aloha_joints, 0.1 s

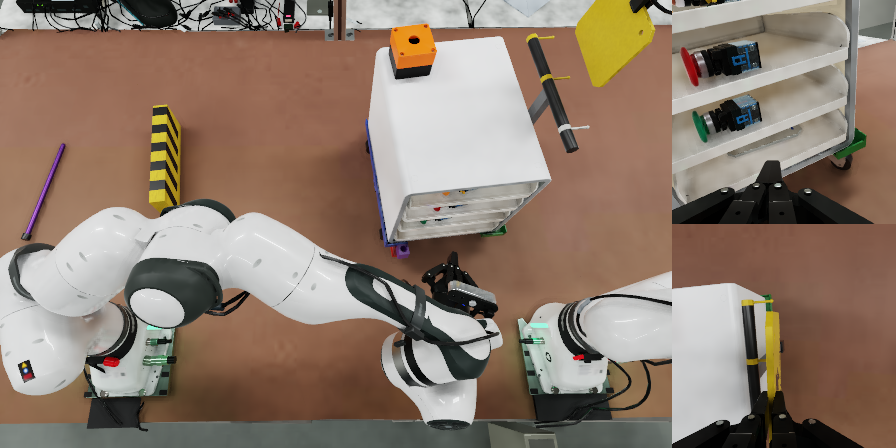R joints 19 -12 -12 -88 3 76 5, 450 -462 572, 2 10 -99, 6 -99 -10, 7. L joints -68 56 -44 -82 104 89 -114, 142 -233 186, 89 -23 -38, -31 -94 -16, 0. Camera -98 20 1039, 36 0 -93, -1 -100 -1
[-1.182, 0.972, -0.777, -1.435, 1.818, 1.545, -1.992, 0.00, 0.335, -0.215, -0.217, -1.535, 0.057, 1.334, 0.088, 0.07]

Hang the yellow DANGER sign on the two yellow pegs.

[-1.143, 1.079, -0.787, -1.280, 1.716, 1.621, -2.100, 0.00, 0.319, -0.164, -0.223, -1.666, -0.035, 1.482, 0.006, 0.00]
